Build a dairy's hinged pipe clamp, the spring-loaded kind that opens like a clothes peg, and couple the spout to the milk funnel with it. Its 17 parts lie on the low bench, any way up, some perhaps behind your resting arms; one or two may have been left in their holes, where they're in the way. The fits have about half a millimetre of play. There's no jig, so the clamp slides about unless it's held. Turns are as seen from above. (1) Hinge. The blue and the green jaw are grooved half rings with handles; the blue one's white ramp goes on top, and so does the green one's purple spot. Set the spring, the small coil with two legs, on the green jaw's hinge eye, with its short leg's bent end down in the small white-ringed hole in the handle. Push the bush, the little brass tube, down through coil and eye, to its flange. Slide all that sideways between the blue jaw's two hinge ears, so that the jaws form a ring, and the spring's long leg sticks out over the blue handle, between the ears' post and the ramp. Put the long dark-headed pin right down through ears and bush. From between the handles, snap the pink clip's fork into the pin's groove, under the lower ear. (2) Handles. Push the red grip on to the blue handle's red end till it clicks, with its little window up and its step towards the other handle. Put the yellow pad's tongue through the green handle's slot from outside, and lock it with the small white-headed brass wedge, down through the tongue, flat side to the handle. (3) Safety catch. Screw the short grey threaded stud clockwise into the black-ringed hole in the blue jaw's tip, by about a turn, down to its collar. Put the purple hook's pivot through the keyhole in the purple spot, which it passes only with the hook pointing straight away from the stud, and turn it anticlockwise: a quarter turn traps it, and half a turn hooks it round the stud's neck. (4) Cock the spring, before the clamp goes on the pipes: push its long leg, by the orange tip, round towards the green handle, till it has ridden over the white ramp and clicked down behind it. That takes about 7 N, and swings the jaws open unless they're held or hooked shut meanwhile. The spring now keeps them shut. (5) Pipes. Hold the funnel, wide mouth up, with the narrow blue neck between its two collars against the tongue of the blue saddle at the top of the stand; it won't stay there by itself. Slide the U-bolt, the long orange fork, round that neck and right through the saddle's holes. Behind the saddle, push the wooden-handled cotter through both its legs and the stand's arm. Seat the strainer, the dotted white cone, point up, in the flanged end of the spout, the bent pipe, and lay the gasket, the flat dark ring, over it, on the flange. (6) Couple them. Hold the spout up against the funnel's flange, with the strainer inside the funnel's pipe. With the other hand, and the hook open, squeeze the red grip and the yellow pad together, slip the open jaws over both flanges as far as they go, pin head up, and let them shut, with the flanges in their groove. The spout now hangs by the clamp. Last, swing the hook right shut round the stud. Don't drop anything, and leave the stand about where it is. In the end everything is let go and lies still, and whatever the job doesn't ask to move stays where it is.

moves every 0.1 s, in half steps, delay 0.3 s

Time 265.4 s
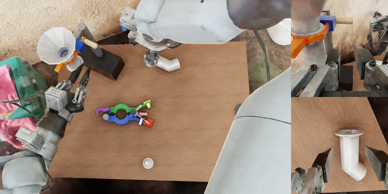C574 R484712340494599509547495588052e534566295 L441670319537517592593499463020e332620237

R506518504
R502518500
R500518496498500498500e476506508
R500518500e474504508
